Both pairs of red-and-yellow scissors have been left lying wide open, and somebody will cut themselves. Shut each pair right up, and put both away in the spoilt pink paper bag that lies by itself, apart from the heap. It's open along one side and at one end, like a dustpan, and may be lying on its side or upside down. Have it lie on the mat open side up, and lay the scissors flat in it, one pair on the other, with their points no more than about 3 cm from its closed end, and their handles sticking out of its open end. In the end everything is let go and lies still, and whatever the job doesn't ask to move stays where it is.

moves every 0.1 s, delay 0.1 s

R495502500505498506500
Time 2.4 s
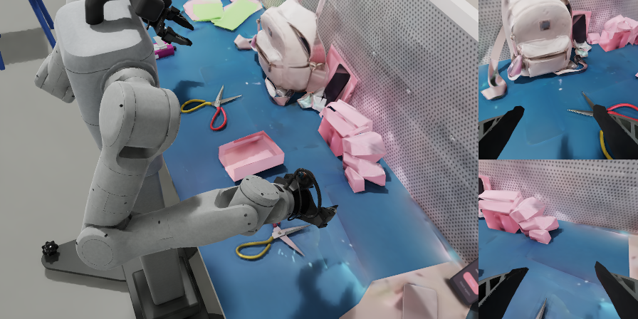C551 R557732405566557549560498420082e439720369 L469732560582557500500500400082e385716490

R490503499510496512500
R487505495514497518500
R483507495518498523500
R481511495515505524500
R478516494509512526500
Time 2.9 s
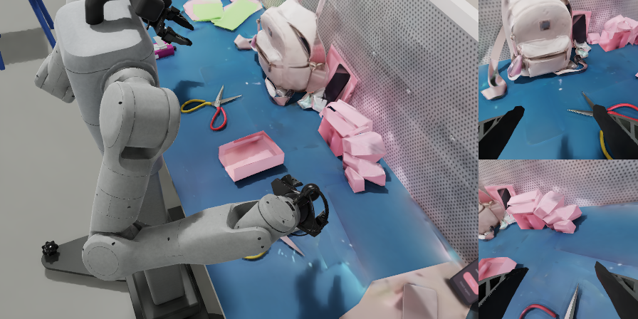C551 R551733405547558566560534428082e444717361 L469732560582557500500500400082e385716490

R468526498502518533500e493428424
R461533500496524539500e500438439
R456538502489528543500e516443446
R450544504482530546500e539440445
R443548504475532550500e567438446
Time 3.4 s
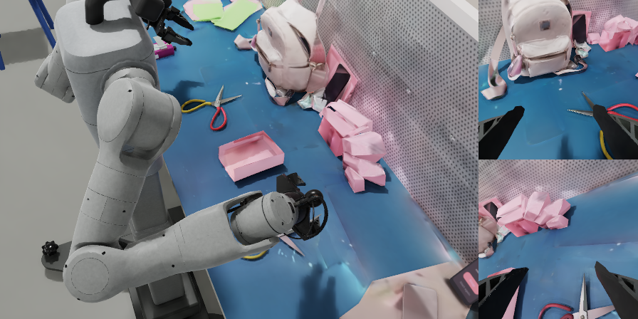C551 R550734405549564560536548420082e445701342 L469732560582557500500500400082e385716490

R433555503469533555500e598433451
R423560499463532560500e633415461
R415563493458531563500e647424484
R415558478455527559500e622465509
R425553466453524551500e599499532
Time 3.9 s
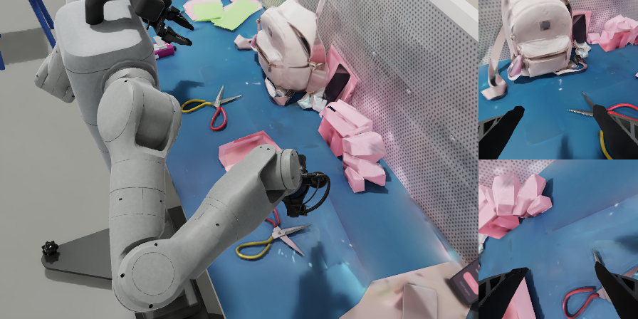C551 R546741414533586539494543410082e473680329 L469732560582557500500500400082e385716490

R442537472462517536500e556546537
R457521497479508522500e518585528
R469513508491504514500e491599515
R487506507498500505500e472597503
R498501500e463592497
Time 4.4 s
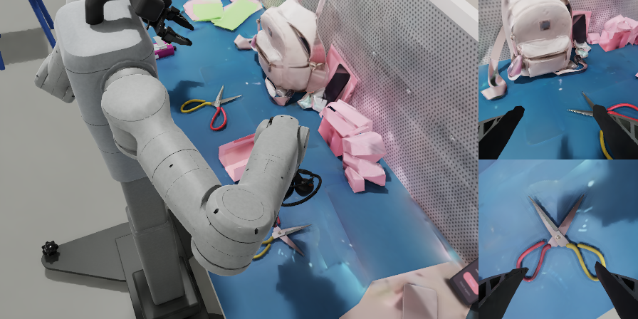C551 R529752406501600500469500405082e504659337 L469732560582557500500500400082e385716490

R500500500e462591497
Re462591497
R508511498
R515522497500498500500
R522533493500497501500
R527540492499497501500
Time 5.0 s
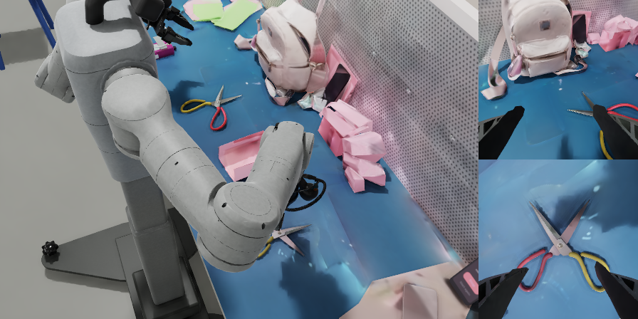C551 R534759406501600501471501404082e507659339 L469732560582557500500500400082e385716490

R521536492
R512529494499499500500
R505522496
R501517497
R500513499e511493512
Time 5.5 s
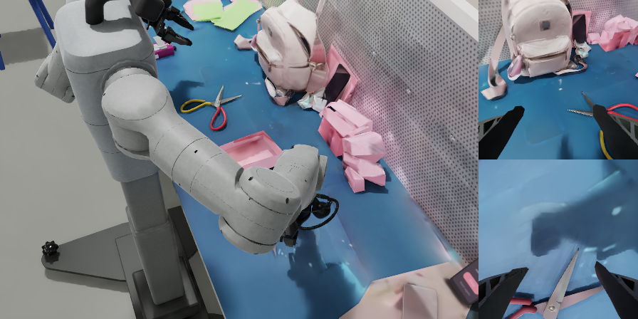C551 R542774404500600500474500404082e515659347 L469732560582557500500500400082e385716490

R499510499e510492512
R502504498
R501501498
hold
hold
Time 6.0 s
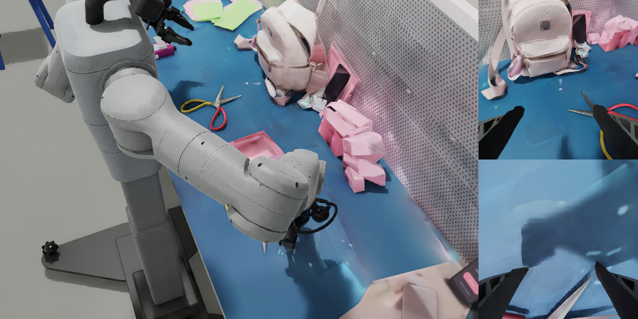C551 R541777404500600500474500404082e517657350 L469732560582557500500500400082e385716490

hold
R500485500500499500500
R500469500500498500500
R497469505501485500500
R493475507501474500500e496481497
R489483505500471500500e499482501
R490487505500470499500
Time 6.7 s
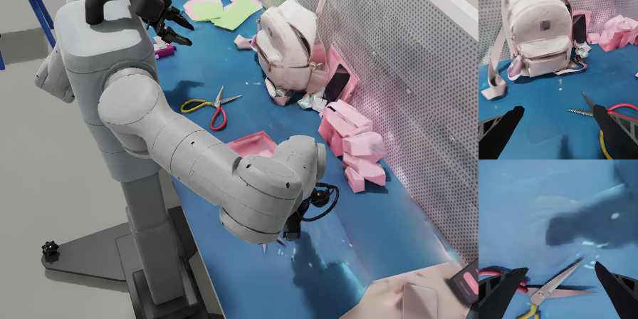C551 R539765405500600500500500400082e514652347 L469732560582557500500500400082e385716490

R489491505500470500500
R489492505500470500500
R489492505500471500500
R488492505500471501500
R488493505500470501500
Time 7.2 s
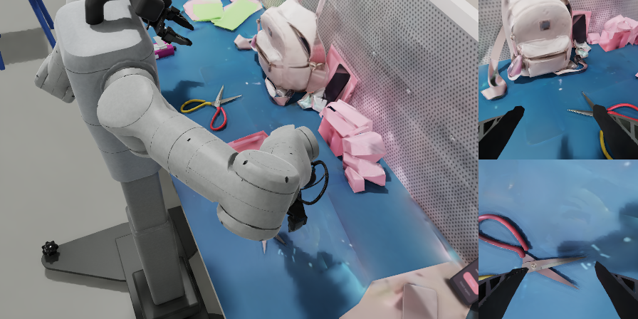C551 R534760407500600500554499416082e513648346 L469732560582557500500500400082e385716490

R489494505501471500500
R488495505501471500500e501489504
R488496505500471501500e505484509
R489496502499470500500
R489497503499470500500
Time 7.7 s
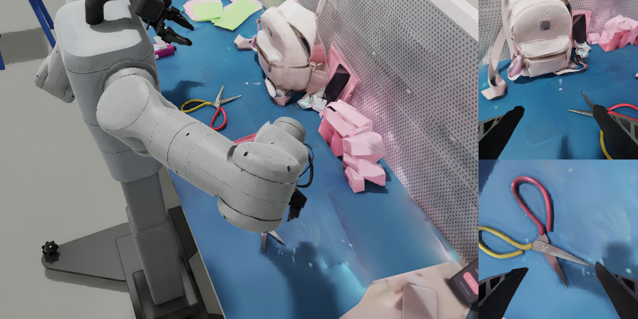C551 R528758410500600501591500459082e514644348 L469732560582557500500500400082e385716490

R487498504499470501500e509477518
R489498504500470500500e511469525
R492498501499476500500
R492498500499481500500
R496499501500490500500
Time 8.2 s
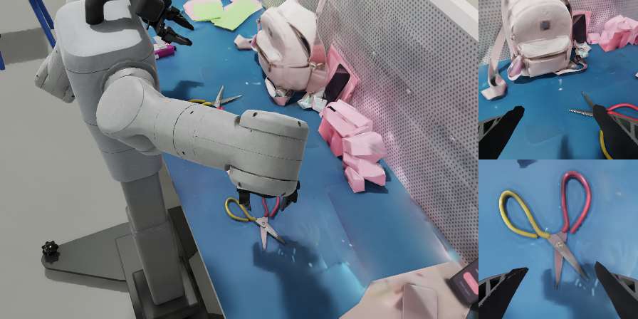C551 R523757412500600500600500509082e517635356 L469732560582557500500500400082e385716490

R498500500e501494506
Re501496505
hold
hold
hold
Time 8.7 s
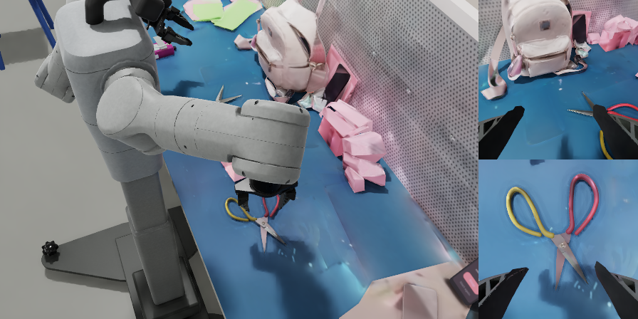C551 R522757412500600500599500514082e518632359 L469732560582557500500500400082e385716490

R504513493500493499490
R508526486500486500490
R505536481498486502485
R506539482499488501490
R501531488499493501494
R498522493
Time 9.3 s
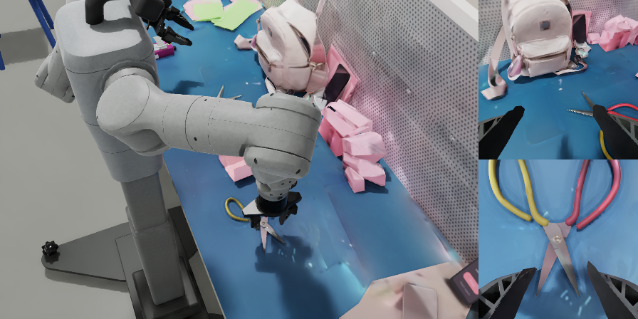C551 R526771406500600501594499534064e523636364 L469732560582557500500500400082e385716490

R498515499e504514501
R499512500e503512500
R499507500
R499502500
hold
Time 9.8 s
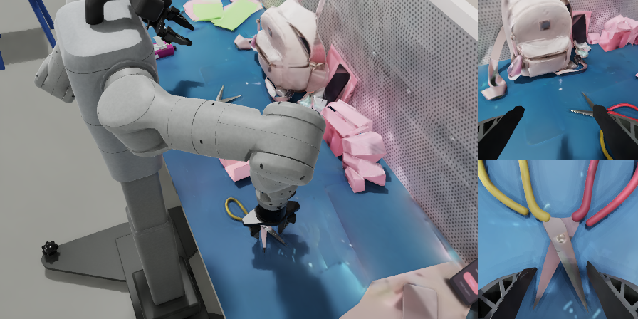C551 R526777405500600500594500535063e525642366 L469732560582557500500500400082e385716490

hold
R500500500500500500460
R500500500500500500460
R500500501500500500460
R500500501500500500471
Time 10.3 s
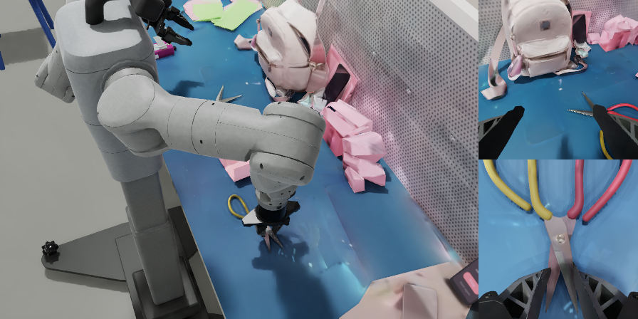C551 R526777405500600500594500535022e525642366 L469732560582557500500500400082e385716490

R499500500500500500484
R499500500500500500486
R499500500500500500486
R500500499500500500486
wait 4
R499500501500500500519
R499500502500500500519
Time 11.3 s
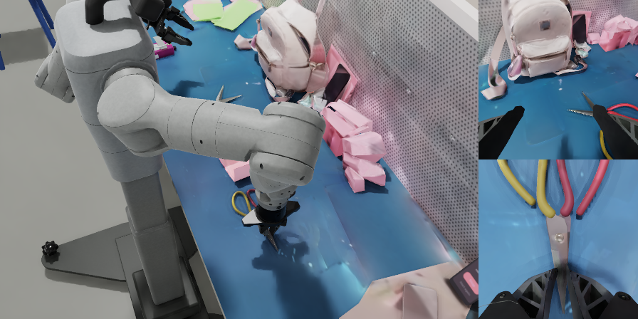C551 R526777405500600500594500535016e525642366 L469732560582557500500500400082e385716490

R497500509500500500516
R494500516
R492500520
R492501521
R494501517
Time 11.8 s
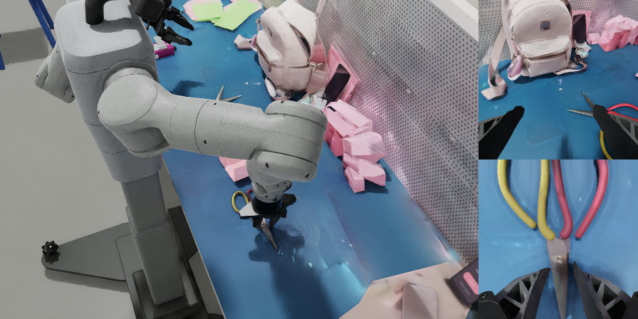C551 R524777412500600500594500535033e527643369 L469732560582557500500500400082e385716490

R495501512
R497500506500499500466
R498500502500499500466e502498506
R500500501500500500477
R500500501500500500477
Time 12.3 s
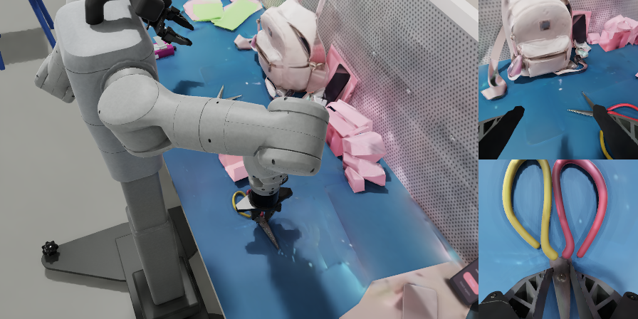C551 R522777416500600500593500536023e528644372 L469732560582557500500500400082e385716490

R500500500500500500477
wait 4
R501484500
R501469500
R499456509500493499490
R496450517500485499490
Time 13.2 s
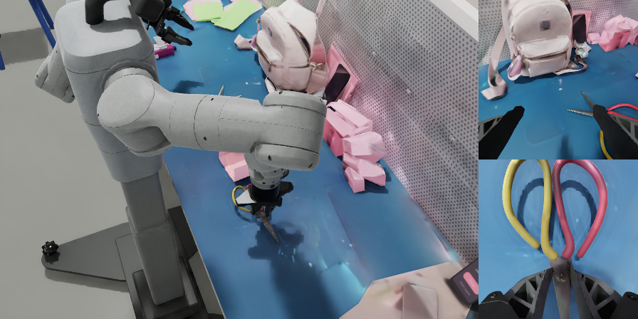C551 R522769416500600500593501537023e526638371 L469732560582557500500500400082e385716490

R494461526501476499490
R493475532501470499490e499479527
R490482534500469500490e502485531
R490484535500470500490
R492487534500469500490
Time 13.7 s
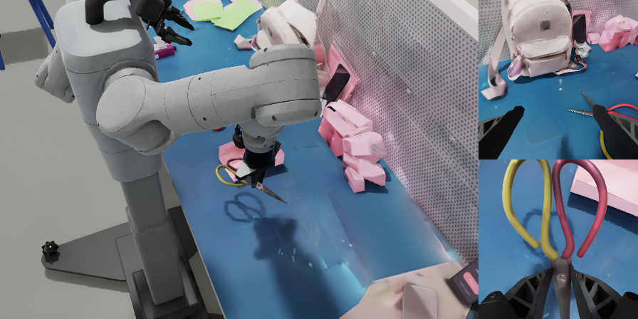C551 R517753430500600500565500576023e524624382 L469732560582557500500500400082e385716490

R492489535500469500490
R492492535500470499490
R492494535501469499490e499498530
R491497534500469500490e499502528
R490499534500470500490
